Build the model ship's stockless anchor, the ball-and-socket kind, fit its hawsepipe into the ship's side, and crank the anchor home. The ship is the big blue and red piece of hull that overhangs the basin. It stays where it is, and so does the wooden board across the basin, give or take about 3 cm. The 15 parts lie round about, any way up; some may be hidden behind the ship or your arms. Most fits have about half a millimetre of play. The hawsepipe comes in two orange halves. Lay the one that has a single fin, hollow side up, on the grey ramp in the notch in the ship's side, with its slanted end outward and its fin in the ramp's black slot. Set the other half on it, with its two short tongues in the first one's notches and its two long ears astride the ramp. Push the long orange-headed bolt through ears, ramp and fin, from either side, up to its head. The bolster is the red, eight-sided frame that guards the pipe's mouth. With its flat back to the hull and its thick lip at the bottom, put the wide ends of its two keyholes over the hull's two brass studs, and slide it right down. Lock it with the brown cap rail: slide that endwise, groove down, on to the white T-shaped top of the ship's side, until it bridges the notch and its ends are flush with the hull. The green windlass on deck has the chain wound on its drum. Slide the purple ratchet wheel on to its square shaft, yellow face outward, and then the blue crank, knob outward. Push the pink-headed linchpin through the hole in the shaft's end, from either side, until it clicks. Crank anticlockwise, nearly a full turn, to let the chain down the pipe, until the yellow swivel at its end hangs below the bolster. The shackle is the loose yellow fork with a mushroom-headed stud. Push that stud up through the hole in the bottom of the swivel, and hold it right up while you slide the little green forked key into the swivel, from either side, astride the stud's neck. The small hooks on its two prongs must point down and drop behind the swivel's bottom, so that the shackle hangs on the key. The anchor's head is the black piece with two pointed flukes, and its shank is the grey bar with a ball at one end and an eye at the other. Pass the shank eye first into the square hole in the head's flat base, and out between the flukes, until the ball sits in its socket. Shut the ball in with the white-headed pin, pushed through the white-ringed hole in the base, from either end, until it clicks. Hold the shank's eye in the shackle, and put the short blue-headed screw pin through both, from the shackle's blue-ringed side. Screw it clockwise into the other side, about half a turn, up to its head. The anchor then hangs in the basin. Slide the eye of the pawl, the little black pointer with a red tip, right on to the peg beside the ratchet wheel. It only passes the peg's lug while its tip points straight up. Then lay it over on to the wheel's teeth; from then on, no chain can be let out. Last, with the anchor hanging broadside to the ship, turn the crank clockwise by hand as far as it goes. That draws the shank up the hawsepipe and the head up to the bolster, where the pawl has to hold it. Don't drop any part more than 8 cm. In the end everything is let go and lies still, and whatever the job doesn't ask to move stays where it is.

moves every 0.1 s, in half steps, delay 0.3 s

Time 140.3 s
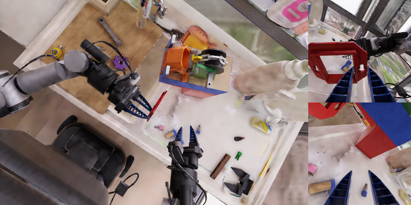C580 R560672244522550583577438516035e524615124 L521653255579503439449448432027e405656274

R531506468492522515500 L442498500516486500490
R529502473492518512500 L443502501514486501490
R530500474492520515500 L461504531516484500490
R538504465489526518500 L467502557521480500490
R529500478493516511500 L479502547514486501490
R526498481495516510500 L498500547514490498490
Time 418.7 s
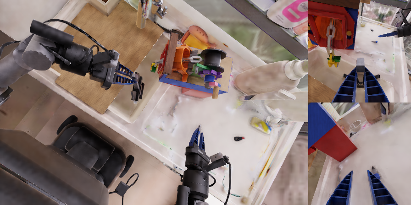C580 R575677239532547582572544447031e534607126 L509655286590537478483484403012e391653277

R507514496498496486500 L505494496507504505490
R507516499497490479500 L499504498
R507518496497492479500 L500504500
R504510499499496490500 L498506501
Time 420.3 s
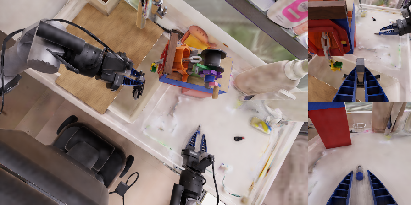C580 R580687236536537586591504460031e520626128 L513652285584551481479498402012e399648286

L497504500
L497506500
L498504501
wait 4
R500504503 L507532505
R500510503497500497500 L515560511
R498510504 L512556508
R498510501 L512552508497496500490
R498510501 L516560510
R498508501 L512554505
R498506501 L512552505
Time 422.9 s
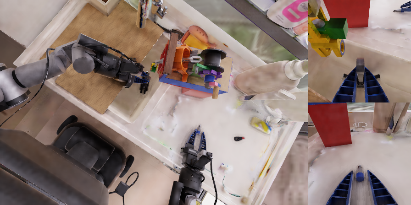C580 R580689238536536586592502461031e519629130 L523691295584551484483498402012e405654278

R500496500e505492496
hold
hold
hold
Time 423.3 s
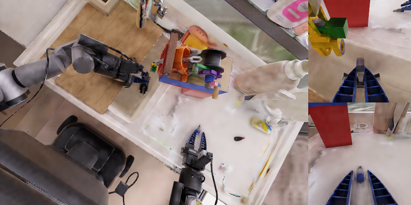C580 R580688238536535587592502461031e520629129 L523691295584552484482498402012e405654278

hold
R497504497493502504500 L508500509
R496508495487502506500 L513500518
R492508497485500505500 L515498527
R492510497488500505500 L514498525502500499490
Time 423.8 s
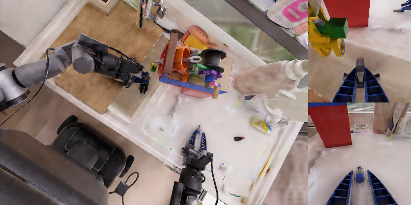C580 R581688237536536586592502461031e521627129 L523691296584551484482498402012e405654279

R493508498493498504500 L509498516
R494504500 L508498512e500488518
R498502501 L508498512e500486521
R498502501 L506500513
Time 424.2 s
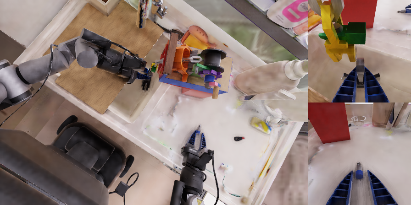C580 R580690236536545582591502459031e528620128 L526691300584551484482498402012e408652281

R498504501 L506498513
L504498507
L504496507
R500504500 L505496509
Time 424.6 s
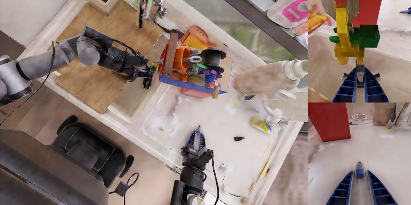C580 R580691236535546582592501460031e529619129 L527691302584551484482498402012e410650284

R500504500 L505496509e499488517
R500502500500500500469 L503496503e495490515
R498500501500500500469
R498500501500500500483
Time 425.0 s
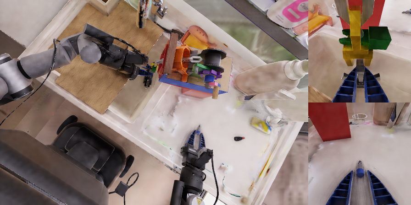C580 R580691236535546582592502460031e529620129 L528691304584551484483498402012e411650285

R498500501500500500485
R500500500500500500485
R500500500500500500485
hold
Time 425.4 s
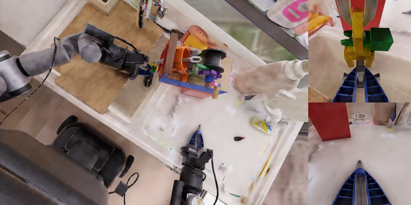C580 R580692236535546582592502460016e530619129 L528690304584551484482498402012e410648286

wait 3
R483468517496498493490
R466438534491496487490
R448446550490492482490
R443474554490490479490
R440486556492490481490
R461488538495492488490
R461486538495492488490
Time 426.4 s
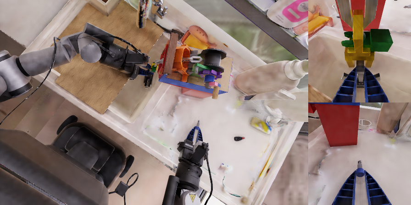C580 R574683243539547579592488462016e537613131 L528690304584551484482498402012e410648287

R460484545492492481490
R444478558494488481490
R463484540498492488490
R463486537498492488490
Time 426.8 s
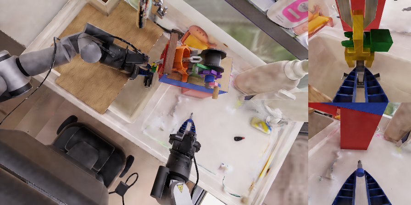C580 R566681251540547579591475468016e541616136 L528690304584551484482498402012e410648287

R457484545494492481490
R445478555494490481490
R460482539499492490490
R461486538498492488490
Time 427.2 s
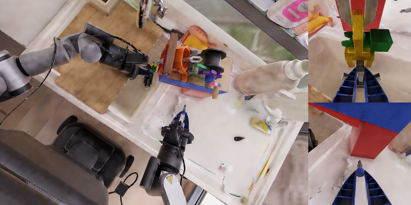C580 R558678259541545579589462475016e543622143 L528690304584551484482498402012e410648287

R455488543494492481490
R443482556496490480490
R461488538498492488490
R462496535501494486490
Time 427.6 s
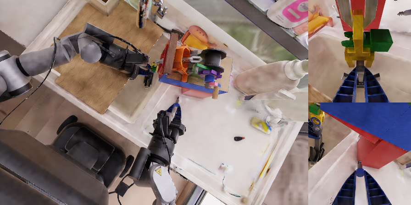C580 R550676267542543580585450482016e543631151 L528690304584551484482498402012e410648287

R454500539499494477490e460552539
R444504542499492480490
R450504534503492479490
R457508526506492479490
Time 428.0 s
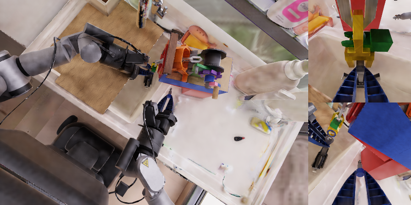C580 R541673276543538582578438488016e539640159 L528690304584551484482498402012e410648287

R460512521506494482490
R473510515504496486490
R476508512504496489490
R481506511505498490490
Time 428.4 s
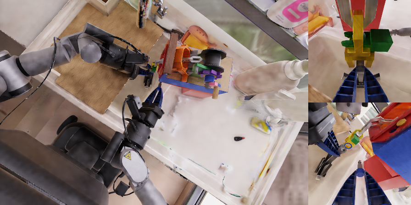C580 R532673282544529585568427490016e532647165 L528690304584551484482498402012e410648287

R482506510505498490490
R484506509503498492490
R485506507502498493490
R485502507505498493490
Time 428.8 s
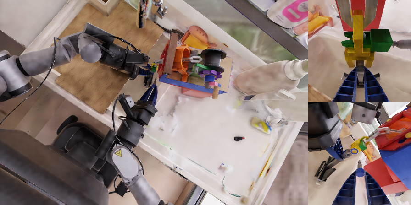C580 R528674285545522587561422488016e528650168 L528690304584551484482498402012e410648287

R487502506505498493490
R488506505502498493490
R494504502
hold
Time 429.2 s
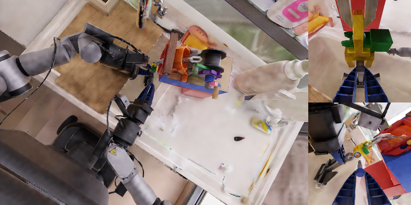C580 R525675286545517588557419486016e525652169 L528690304584551484482498402012e410648287

hold
hold
L500496500500500497490
L498490501
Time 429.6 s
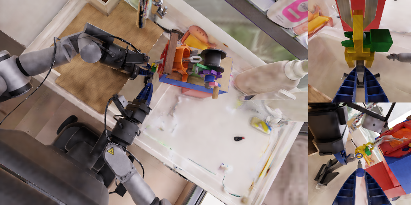C580 R524675286545515588555417486016e525652169 L528690304584551484482498402012e410648287

L497490503
L497490503
L497496500
hold
hold
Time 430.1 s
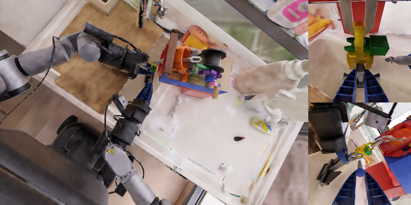C580 R524675286545515588555417486016e525652169 L529688304585550484482499402012e410648287

hold
R502500506 L498496501
R503500510500496500490 L498490501
R506500510 L498486501
R508500506500496500490 L500486500
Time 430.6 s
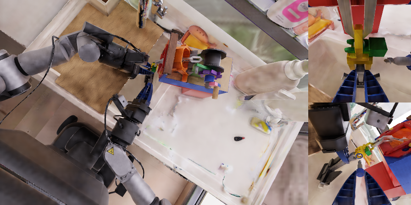C580 R524675287545515588555418486016e525652169 L528688304585550484482498402012e409648287

R505500506 L500488500
R505500506500498500490 L500488500
R505500509498496501490 L500488503
R507502505 L500490503
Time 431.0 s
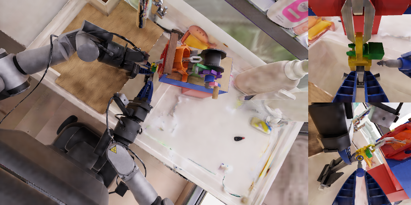C580 R524675288542515590556418488016e526651170 L528685304585550484482498402012e409648288

R504498502 L501494502e495492510
R500498500 Le495492510
hold
hold
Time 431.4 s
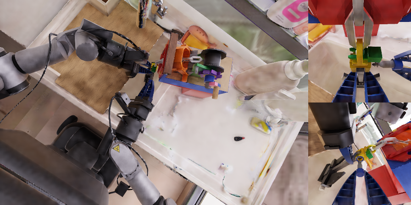C580 R525676290540516590556418490016e528651171 L528684304585550484482498402012e408647288

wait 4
R504500505
R508502509 L502498499
R506502508 L502498499
R502502509
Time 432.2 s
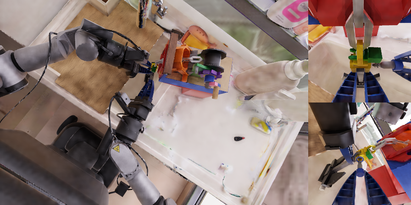C580 R525675290540516590556418490016e528651171 L528683304585550484482498402012e408646289

R502500512
R501500510
R501500504
hold
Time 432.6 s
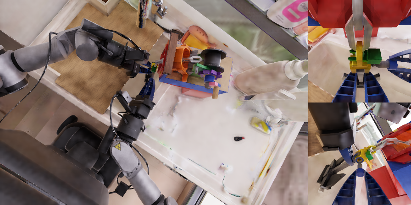C580 R526676291540516590556418490016e528651172 L528683304585550484482498402012e408646289

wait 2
R500502506
R499502508499498498490
R500500513
R502500514
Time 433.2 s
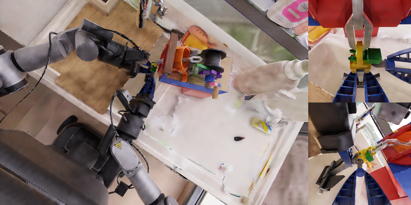C580 R526676292540516590556418489016e528651173 L528683304585550484482498402012e408646289

R502500514
R502500514
R502500509
R502500506
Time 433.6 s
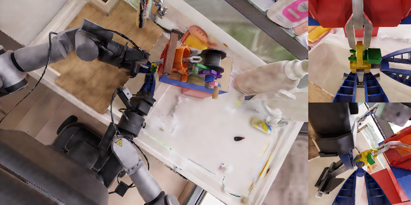C580 R526676295539516590556418490016e529651174 L528683304585550484482498402012e408646289

R501502504
R500500506
R500500506
R500500506
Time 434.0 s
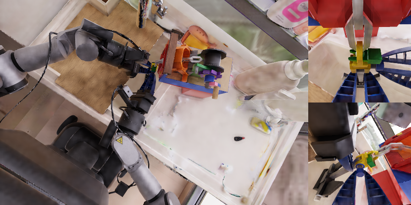C580 R527676297539516590556418490016e529651176 L528683304585550484482499402012e408646289

R501500504
hold
hold
hold
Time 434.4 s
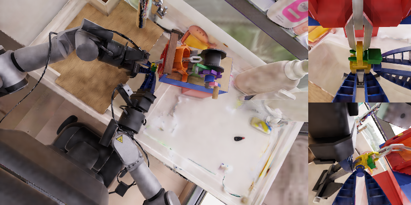C580 R527676298539516590556418490016e529651177 L528683304585550484482499402012e408646289

hold
R500502503502500509490
R501502504503500516490
R500502503505500527490
R500500503506500537490
R498500501507500539490
R498500501507500539490
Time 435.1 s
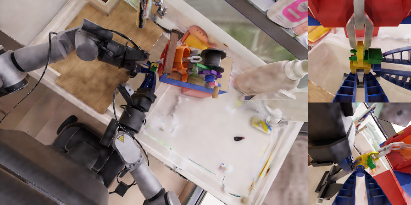C580 R526676298538518591563423489016e529651177 L528683304585550484483499402012e408646289

R498500501506500537490
R498498501508500538490
R498498501508500538490
R498498501507498539490
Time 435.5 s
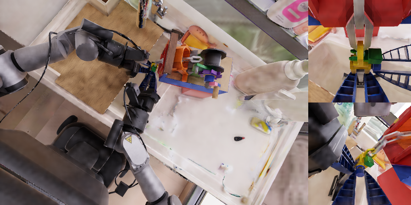C580 R526676298533524591582444486016e531650174 L528683304585550484483499402012e408646289

R498498501507500539490
R498498501508500538490
R497498503508500538490
R498496501507500539490
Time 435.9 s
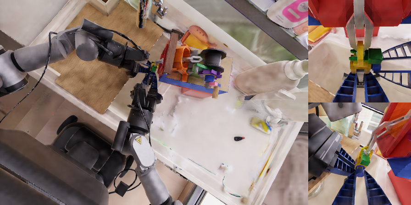C580 R526677298525528593594470483016e532648171 L528683304585550484483499402012e408646289

R498496501507500539490
R500496503507500536490
R500496503507500536490
R500496503508500538490e493502485
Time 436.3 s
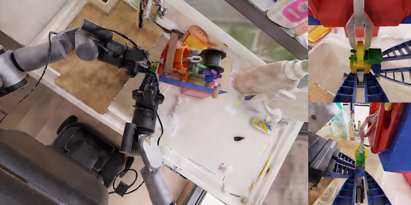C580 R525677299517529594598499482016e533647169 L528683305585550484483499402012e408646289

R500496503508500538490e491502487
R500496503508500540490
R500496503507500539490
R500496503508500538490
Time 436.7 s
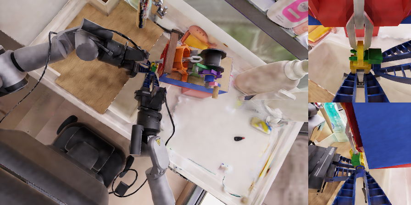C580 R525677299509528596595527483016e534646166 L528683305585550484483499402012e408646289

R501496502505502522490
R501496502
hold
hold
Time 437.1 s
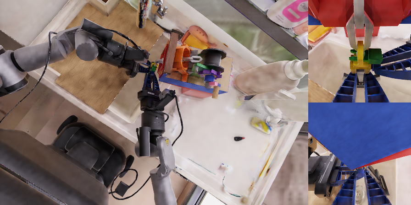C580 R524676299502525597585550485016e534646164 L528683305585550485483499401012e408646290

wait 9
R501496502502500499514
R501496502502500499507
R501496502500500500505
L500500506
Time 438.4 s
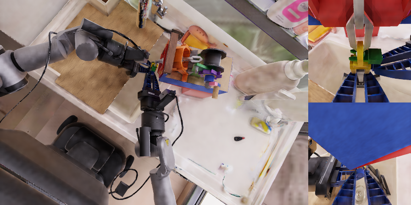C580 R524676299502525597584553485017e533646164 L528683305585550484483499402012e408646290

L500500506
R496502498 L498500504
R497502497506508498500 L498500504
R499500496513518497500 L498500504
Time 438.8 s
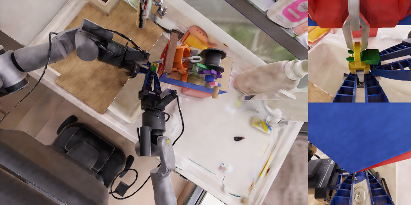C580 R525675299503524597584552485023e532647164 L528683304585550484482498402012e408646289

R499504493514524501500 L498500504
R503504492514524501500 L498500504
R502506493508514501500 L498500504
R500508494504506502500
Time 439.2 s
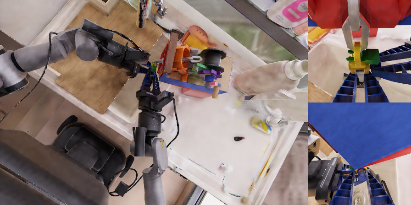C580 R525674299510518598584551482023e523651163 L528683304585550484482498402012e408646289

R503504497
R502504499503500500500
hold
R500504497502502499500
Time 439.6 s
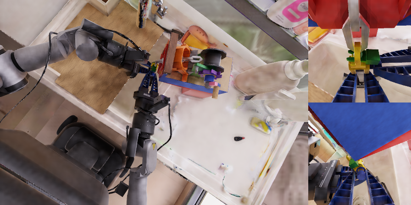C580 R525675299518512598583552478023e508656162 L528683304585550484482498402012e408646290

R500502497494496456500
R500504497484492414500
R499504498480492399500
R496502501480490399500
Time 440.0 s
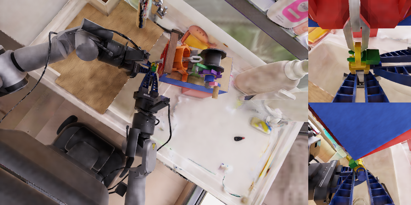C580 R525675299518509598586546479023e506656163 L528683304585550484482498402012e408646290

R496500501480490399500
R497500500481490398500e514498501
R494502500481490401500
R499504498480490399500
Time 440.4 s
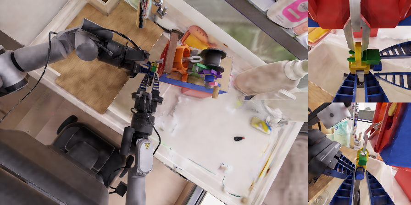C580 R526675298519510598595473484023e508656163 L528683304585550484482499402012e408646290

R497502500488494442500
R497502500497498487500
hold
hold
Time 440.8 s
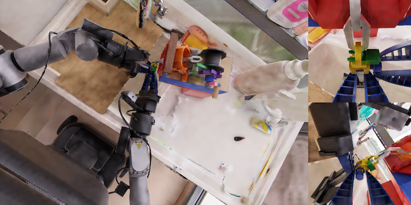C580 R525675298520509598555417496023e512655163 L528683304585550484482499402012e408646290

hold
R499502496502500509500
R500502494506500519500
R503502495503500513477
R505504496500502503477
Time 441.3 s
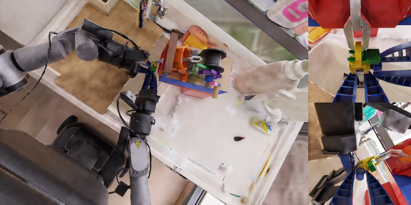C580 R525675298519509598553415497023e513655163 L528683304585550484482498402012e408646290

R502502499500500500484
R502502499498500501484
R502502499498500501484
R500502500
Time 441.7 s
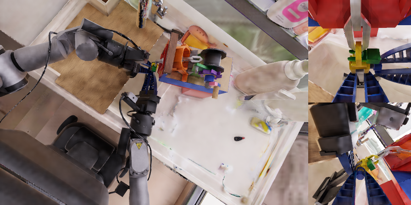C580 R525675298518508598560420495017e512655162 L528683304585550484482498402012e408646290

R501502502
R501502504
R501502504
R503502503508506543490
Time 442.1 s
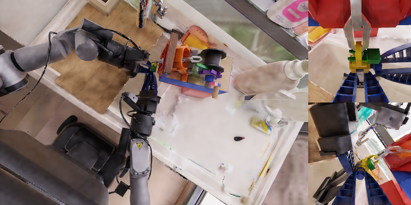C580 R525675298518509598560420496017e512655162 L528683304585550484482499402012e408646290

R503502500516510589490
R503502497517510604490
R503502497519510602490
R503504497519510602490
